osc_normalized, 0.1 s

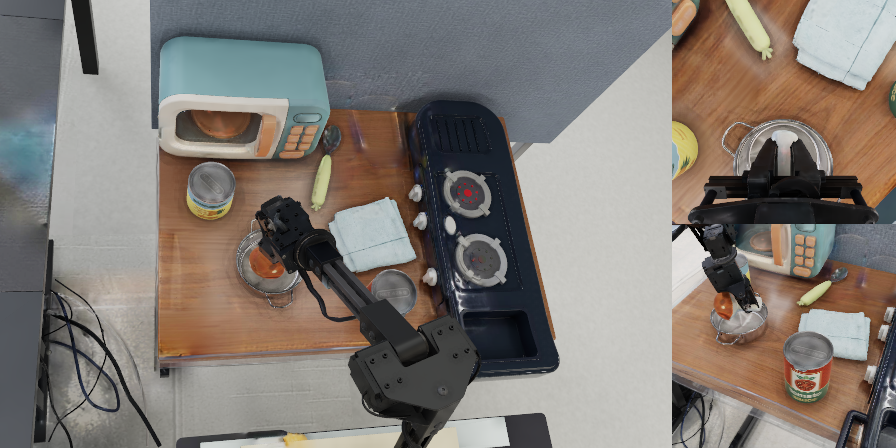R 326 84 56, 18 -17 -97, -72 -70 -1, 16. Camera -11 243 892, 39 -25 -89, -7 -97 24

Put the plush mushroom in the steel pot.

[0.006, -0.003, -0.038, 0.000, 0.000, 0.000, 1.00]
